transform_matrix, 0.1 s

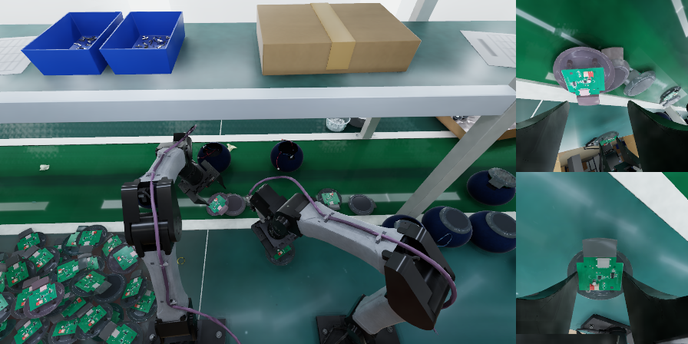R 216 -28 81, 24 14 -96, 56 -83 2, 57. L 410 181 79, 17 -33 -93, 61 -70 37, 77. Camera -83 44 799, 63 -2 -77, -3 -100 0
right matrix: 0.791 0.562 0.241 0.216 0.544 -0.827 0.142 -0.028 0.279 0.019 -0.960 0.081; gripper: 0.057
left matrix: 0.773 0.610 0.174 0.410 0.630 -0.703 -0.330 0.181 -0.079 0.365 -0.928 0.079; gripper: 0.077

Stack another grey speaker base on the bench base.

right matrix: 0.804 0.523 0.284 0.215 0.501 -0.852 0.152 -0.025 0.322 0.020 -0.947 0.092; gripper: 0.043
left matrix: 0.773 0.611 0.173 0.410 0.630 -0.703 -0.330 0.181 -0.080 0.365 -0.928 0.079
